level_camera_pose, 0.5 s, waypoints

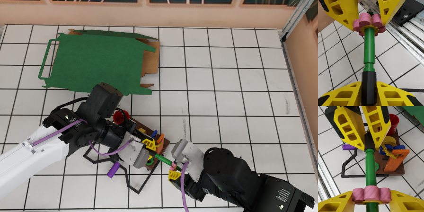R 76 647 155, -63 66 42, 54 -2 84, 34. L 8 667 199, 82 54 -18, -43 38 -82, 14. Camera 859, 4 90 44, 100 -5 0
R519662289437566542554498584034 L502667300582554482457538418014

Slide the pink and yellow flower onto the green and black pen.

R512661292431561538554509584023 L504664298584550479456541420000
